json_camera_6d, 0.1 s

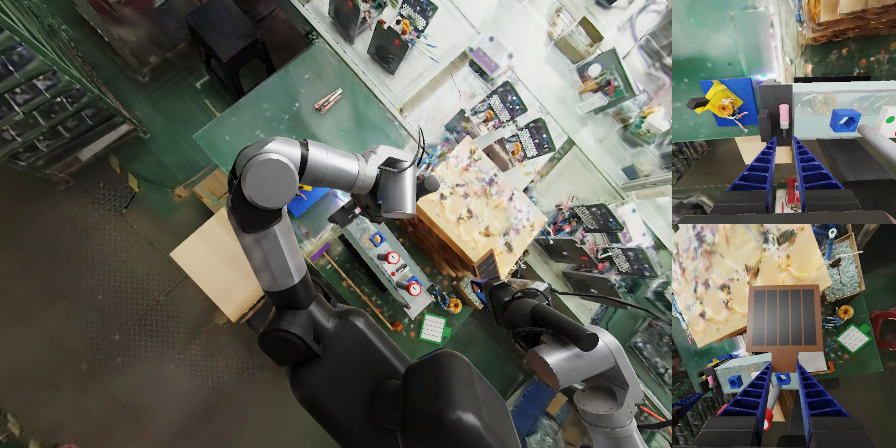R 385 173 733, -3 -22 98, 36 91 21, 36. L 71 -43 794, -15 10 98, 62 78 2, 26. Camera 1058, 16 -10 -98
{"right": {"position": [0.385, 0.173, 0.733], "rotation": [0.934, -0.354, -0.054, 0.357, 0.909, 0.214], "gripper": 0.036}, "left": {"position": [0.071, -0.043, 0.794], "rotation": [0.767, -0.617, 0.177, 0.624, 0.781, 0.019], "gripper": 0.026}}

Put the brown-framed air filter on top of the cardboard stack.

{"right": {"position": [0.408, 0.155, 0.748], "rotation": [0.881, -0.445, -0.162, 0.469, 0.867, 0.170], "gripper": 0.022}, "left": {"position": [0.071, -0.043, 0.793], "rotation": [0.767, -0.617, 0.177, 0.624, 0.781, 0.019], "gripper": 0.025}}
